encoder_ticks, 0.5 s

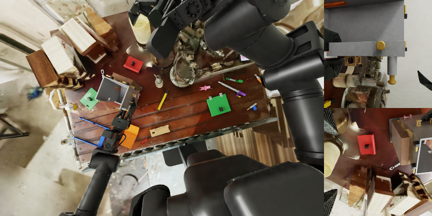R joints -81 -12 60 -85 17 18 76, 560 142 308, 31 53 -79, 57 57 60, 95. L joints 67 68 21 -117 50 -31 -11, 377 285 123, 80 -58 -16, -59 -81 -1, 8. Camera 288 136 700, 1 1 -100, -25 -97 -1
1126,1917,2729,1077,2240,2251,2913,95,2812,2824,2292,719,2618,1690,1928,8

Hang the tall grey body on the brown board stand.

1126,1917,2729,1077,2240,2251,2913,95,2809,2825,2285,723,2615,1687,1931,27
